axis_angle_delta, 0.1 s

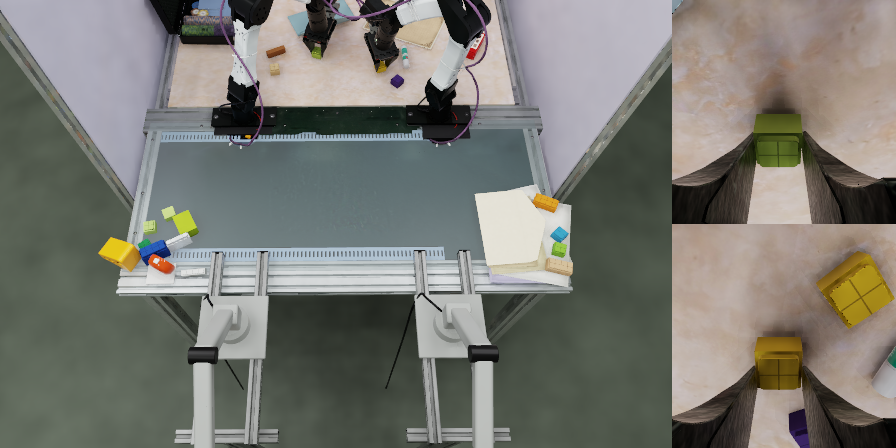R 195 -130 25, 34 12 -93, 35 -94 0, 32. L 266 76 18, 22 -7 -97, -36 -93 -1, 32. Camera -1045 17 1318, 45 0 -89, -1 -100 -1

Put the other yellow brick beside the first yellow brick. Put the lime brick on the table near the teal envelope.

right position: 0.0 0.0 0.0; gripper: 5.6
left gripper: 5.5
